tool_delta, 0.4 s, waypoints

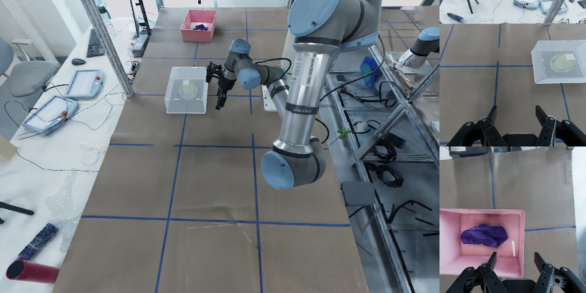R -170 839 2000, 0 100 -3, 13 3 99, 88. L -25 791 808, -31 95 1, 4 0 100, 88. Camera 1018, -2 82 57, 100 2 0

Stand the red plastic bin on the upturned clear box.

R494527496504501501500 L500500500500500500500
